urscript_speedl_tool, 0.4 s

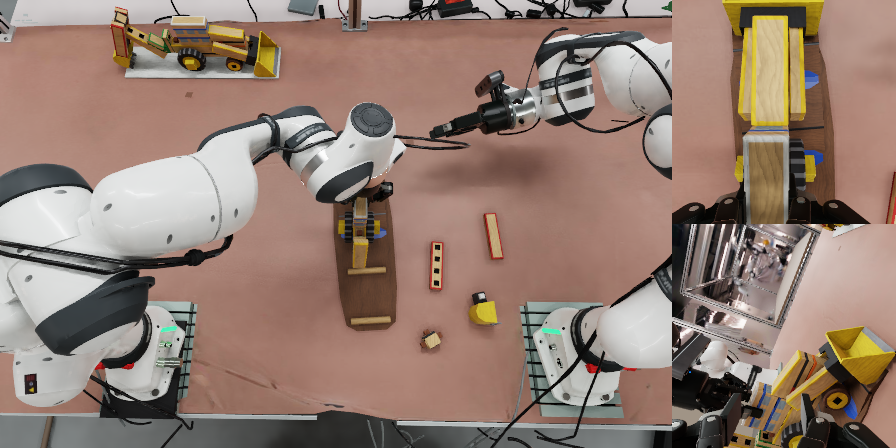R 223 876 523, -97 12 -22, 4 94 35, 53. L 36 901 352, -2 100 0, 100 2 -2, 32. Camera 1057, -2 95 31, 100 3 0

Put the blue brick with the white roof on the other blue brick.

speedl(in_tool([0.000, 0.000, 0.000, 0.00, 0.00, 0.00]), a=5) # right
rq_move(104) # right
speedl(in_tool([0.000, 0.000, 0.000, 0.00, 0.00, 0.00]), a=5) # left
rq_move(255) # left
